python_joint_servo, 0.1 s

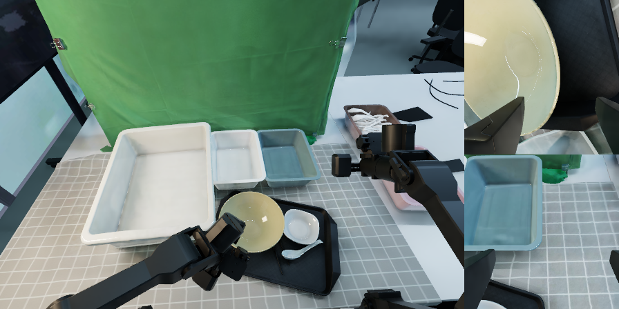R joints -1 71 76 -46 -1 1, 355 -307 281, 74 0 -67, -2 -100 -2, 86. L joints -58 66 52 -46 -10 73, 178 79 145, 41 -33 -85, -67 52 -53, 50. Camera -75 71 794, 69 -3 -72, -6 -100 -1
right.servo_j([-0.020, 1.246, 1.322, -0.808, -0.010, 0.014])
right.gripper.move(0.086)
left.servo_j([-1.008, 1.145, 0.909, -0.803, -0.178, 1.273])
left.gripper.move(0.050)

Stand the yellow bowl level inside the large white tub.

left.servo_j([-0.960, 1.231, 0.788, -0.591, -0.156, 1.320])
left.gripper.move(0.044)
